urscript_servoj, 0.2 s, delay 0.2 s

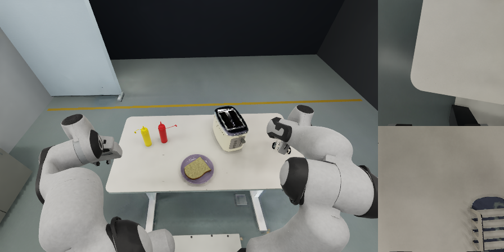R joints -3 6 -19 -124 2 133 -37, 524 -454 140, 5 -3 -100, 86 -51 6, 35. L joints 20 -26 11 -139 5 113 63, 346 473 251, -1 0 -100, 19 -98 0, 35. Camera -83 61 961, 68 2 -74, 0 -100 -2
servoj([-0.0446, 0.1077, -0.3372, -2.1640, 0.0392, 2.3196, -0.6488]) # right
rq_move(139) # right
servoj([0.3476, -0.4483, 0.1931, -2.4208, 0.0935, 1.9736, 1.0923]) # left
rq_move(139) # left

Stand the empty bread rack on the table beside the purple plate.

servoj([-0.1148, 0.2505, -0.3435, -1.9808, 0.0976, 2.2296, -0.8114]) # right
rq_move(138) # right
rq_move(137) # left
